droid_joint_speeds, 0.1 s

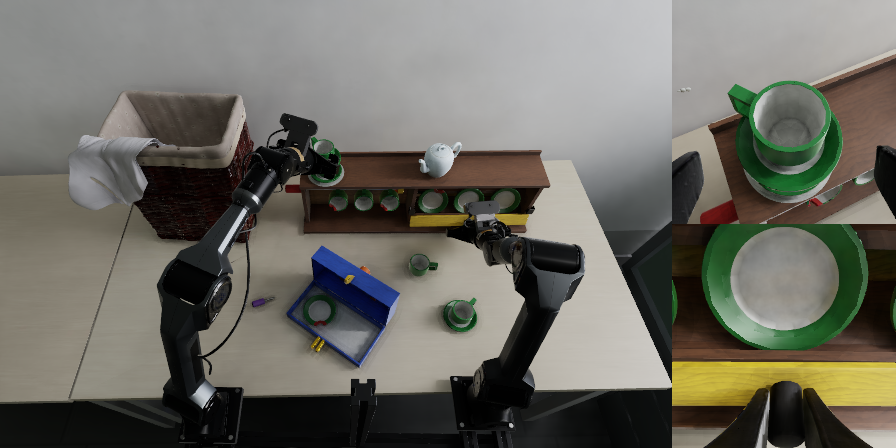R joints -12 116 -48 -16 -24 7, 452 -366 50, 77 -4 -64, -4 -100 1, 18. L joints -27 113 -107 1 40 -2, 501 50 298, 70 -34 -63, -43 -90 1, 97. Camera -158 4 998, 55 0 -83, -3 -100 -3

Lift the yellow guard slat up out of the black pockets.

[0.01, 0.05, -0.02, 0.02, -0.01, -0.01, 0.96, 0.00, 0.00, 0.00, 0.00, 0.00, 0.00, 0.02]
